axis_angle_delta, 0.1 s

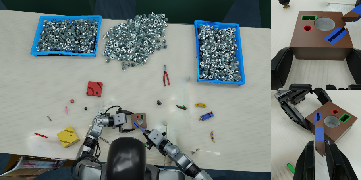R 193 -58 53, 50 70 -51, 80 -59 -2, 13. L 249 11 16, 14 -90 -41, -99 -14 -1, 72. Camera 42 -8 1158, 31 1 -95, 7 -100 1

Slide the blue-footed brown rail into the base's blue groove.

right position: 0.0 0.0 0.0; rotation: 0.34 0.90 0.26 0.1; gripper: 0.0
left rotation: -0.78 -0.15 -0.61 0.1; gripper: 3.1
